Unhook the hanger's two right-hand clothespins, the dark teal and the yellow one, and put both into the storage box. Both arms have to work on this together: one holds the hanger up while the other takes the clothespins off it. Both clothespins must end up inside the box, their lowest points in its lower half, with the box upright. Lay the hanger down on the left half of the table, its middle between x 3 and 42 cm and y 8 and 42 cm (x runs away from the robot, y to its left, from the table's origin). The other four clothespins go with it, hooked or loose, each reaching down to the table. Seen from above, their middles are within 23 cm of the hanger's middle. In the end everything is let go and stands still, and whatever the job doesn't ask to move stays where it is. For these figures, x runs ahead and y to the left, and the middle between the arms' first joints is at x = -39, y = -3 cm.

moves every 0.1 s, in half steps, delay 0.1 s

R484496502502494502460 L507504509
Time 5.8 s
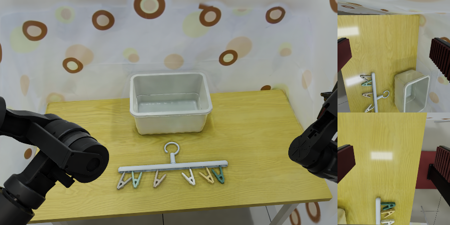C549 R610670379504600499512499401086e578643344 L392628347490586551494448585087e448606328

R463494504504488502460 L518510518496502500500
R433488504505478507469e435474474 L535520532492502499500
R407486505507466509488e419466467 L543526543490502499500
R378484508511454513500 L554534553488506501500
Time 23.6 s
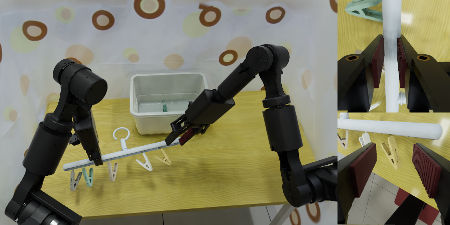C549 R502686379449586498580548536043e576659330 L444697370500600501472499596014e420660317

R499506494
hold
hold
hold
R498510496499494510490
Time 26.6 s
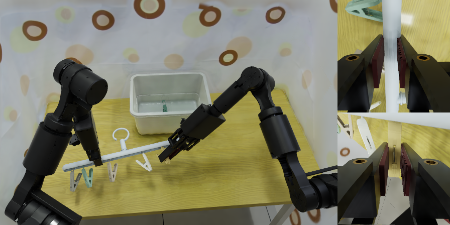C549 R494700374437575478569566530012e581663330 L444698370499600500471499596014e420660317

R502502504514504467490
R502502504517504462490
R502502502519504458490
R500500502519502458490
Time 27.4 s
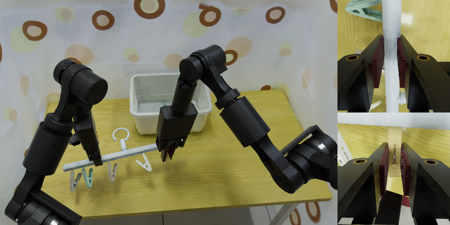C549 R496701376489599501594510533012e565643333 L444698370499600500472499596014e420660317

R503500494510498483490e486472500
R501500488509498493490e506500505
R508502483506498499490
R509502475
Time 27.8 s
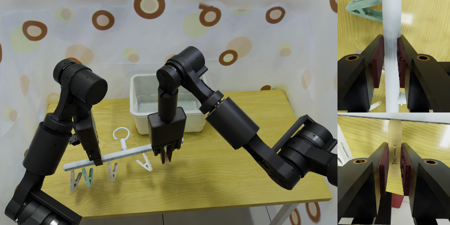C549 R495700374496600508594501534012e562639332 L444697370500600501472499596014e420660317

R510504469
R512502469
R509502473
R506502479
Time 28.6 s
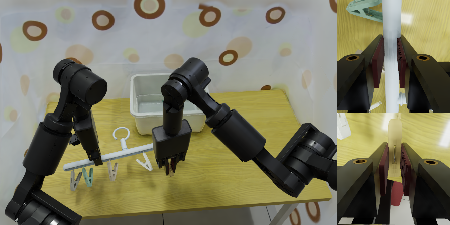C549 R499702366497600507594500535012e566645332 L444697370500600501472499596014e420660317

hold
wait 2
R500488500502504502490
R502478500503506506490
R503456506509508511490
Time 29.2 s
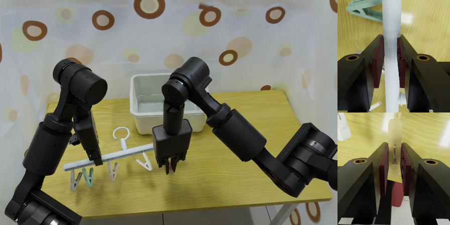C549 R498700366496600509594501533012e567646332 L444697370500600501472499596014e420659317

R505436513512512517490
R510422537514518522490 Le485496504
R511412562515522526490 Le483496506
R514420590515520524490 L494512499
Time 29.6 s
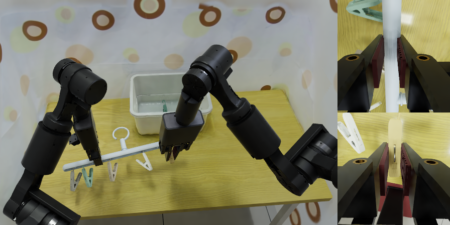C549 R499683373482596521597514521012e571647335 L443697370499600500472499596014e418660317

R516436609514516522490 L496524500
R514456622510514517490 L492540499
R515470629507510513490 L490552499
R515490629505508509490 L488564499
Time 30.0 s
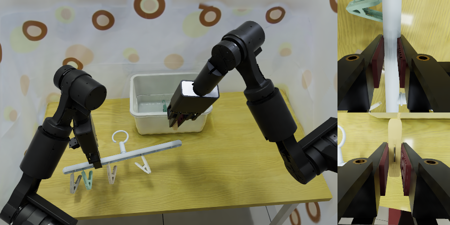C549 R503675397473592529596524513012e577644341 L442705370499600500472499596014e416663314

R511500628505508509490 L488568503
R510526622503508506490 L489564505
R509548618503508506490 L492560503
R505574599501506506490e498502498 L496544504
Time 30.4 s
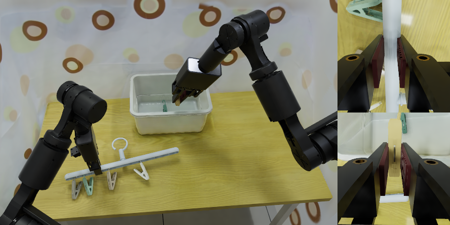C549 R504678419469589533595529510012e579640345 L440716371499600501472499596014e413667310

R504592587502506504490e493508493 L498534502
R500608566 L500526504
R498620550500502502490 L500524504e478500499
R498612536 L500522504e478500501
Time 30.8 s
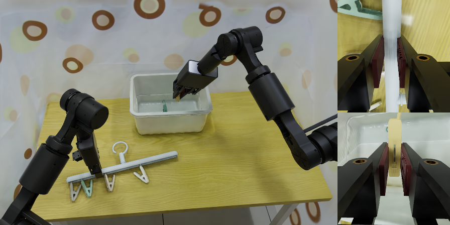C549 R504699439468587537595532508012e579640345 L440723373499600501472499596014e411669308

R497604526 L498520504
R496580516 L500512500
R497560508 L502504498
R497542508
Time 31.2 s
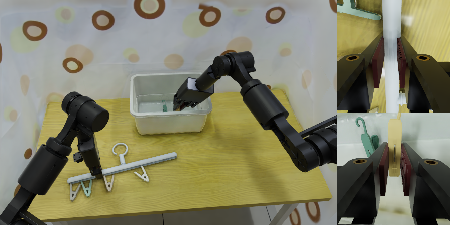C549 R504717442468588536595531508012e578640344 L439725373499600501472499596014e409669308

R497534506
R498518502500502502525e493504495 L502502498500500498530e483496504
R498506500500502502525e495508493 L502502498500500498530e483496504
R498500500500500500522 L498502498500500500526
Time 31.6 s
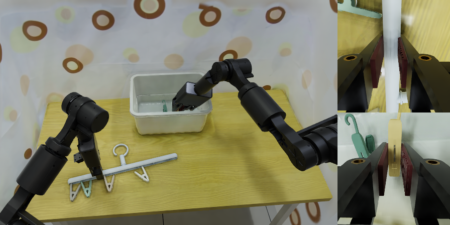C549 R503721443467587537594533507030e576639344 L439726373499600500472499596034e408669308

R500500500500500500506 L500500500500500500508
hold
hold
hold
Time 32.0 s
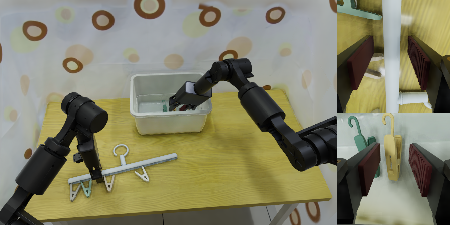C549 R503721443468587537594532507035e576640343 L439726373499600501472499596042e407669308

hold
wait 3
R500484498 L500484500
R503468494 L500468500
R505436491 L494440499
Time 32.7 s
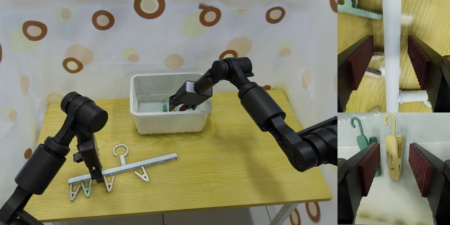C549 R503718443467587537594532507035e576640343 L439724373500600501472499596042e407668309

R508412485 L490420501
R508392483 L484414502
R508382483 L476414501
R508388485 L476436499
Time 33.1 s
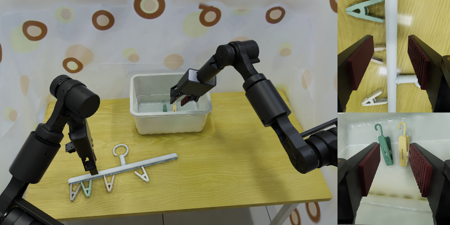C549 R505699438468588535594532506035e577640344 L435707372499600500472499596042e408663314

R508396487 L482458500e507486513
R505422491e486478502 L490478501e509494507
R503446494e484484498 L496492502
R502474498
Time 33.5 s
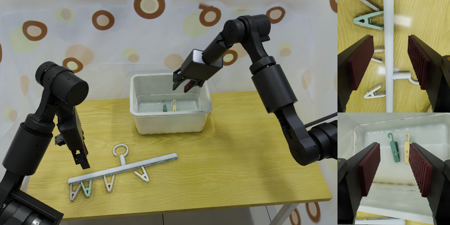C549 R506681437467587537594533506035e577637345 L432701373499600501471499596042e408661317

R500492500
hold
hold
hold
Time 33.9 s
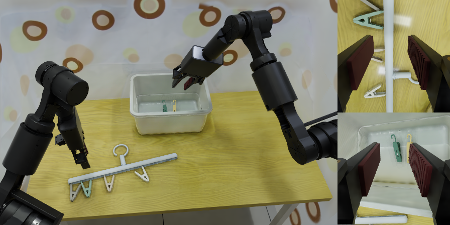C549 R506680436467587537594533507035e576636345 L432701373499600501471499596042e408660317

hold
hold
hold
hold
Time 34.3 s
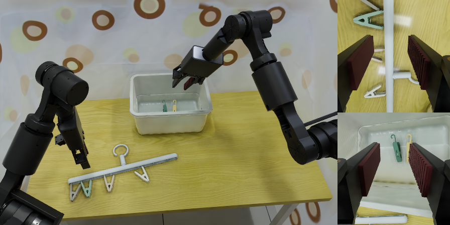C549 R506680436467587537594533507035e576636345 L433701373499600501471499596042e408660317

hold
hold
hold
hold
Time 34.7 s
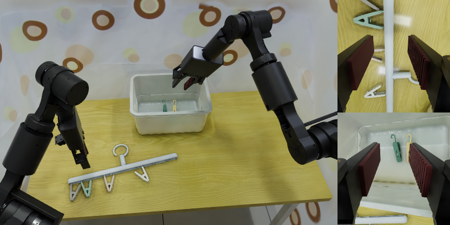C549 R506680436467587537594533507035e576636345 L433701373499600501471499596042e408660317

hold
hold
hold
hold
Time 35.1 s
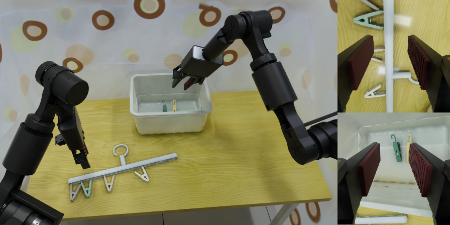C549 R506680436467587537594533507035e576636345 L433701373499600501471499596042e408660317

done
